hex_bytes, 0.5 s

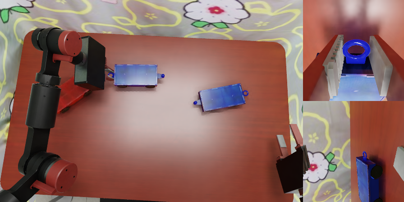R 410 685 25, 0 36 93, -2 93 -36, 70. L -142 747 230, 35 94 0, -1 0 100, 21. Camera 805, 0 98 18, 100 0 0

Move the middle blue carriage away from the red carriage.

80080080080080080000087F6CB79B7F87FE801FFF
